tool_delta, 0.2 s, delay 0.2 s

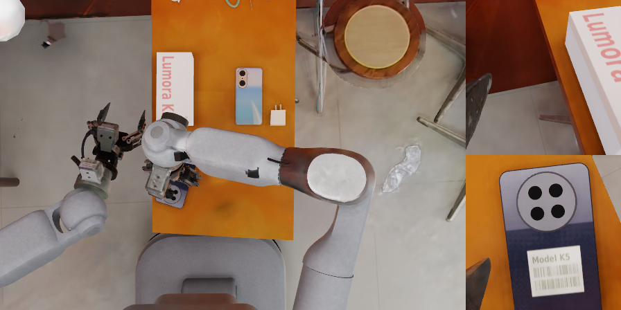R -157 1195 2, -8 97 -25, -96 0 29, 88. L -263 1118 181, 18 49 85, 98 0 -21, 88. Camera 1254, 0 100 6, 100 0 0

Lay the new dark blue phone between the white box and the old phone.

R473499524500500501501 L500500500500500500499
